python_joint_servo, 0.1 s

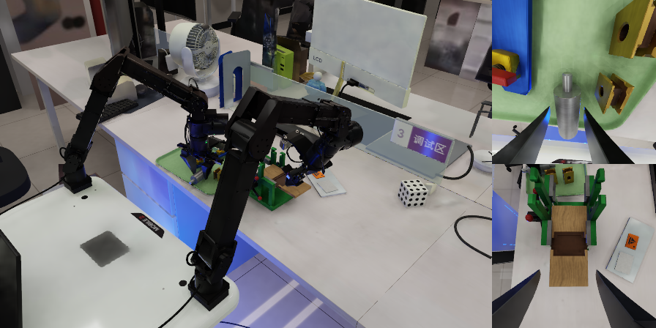R joints -9 109 90 -71 -31 -94, 367 -270 121, 4 51 -86, 100 -8 0, 78. L joints -42 118 86 -58 -2 -50, 287 50 24, -1 2 -100, 15 -99 -2, 46. Camera -377 -765 754, 61 57 -55, 68 -73 0
right.servo_j([-0.161, 1.896, 1.569, -1.234, -0.535, -1.646])
right.gripper.move(0.078)
left.servo_j([-0.729, 2.059, 1.506, -1.009, -0.035, -0.872])
left.gripper.move(0.046)

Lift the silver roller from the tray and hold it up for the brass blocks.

right.gripper.move(0.079)
left.servo_j([-0.725, 2.068, 1.496, -0.984, -0.035, -0.866])
left.gripper.move(0.047)
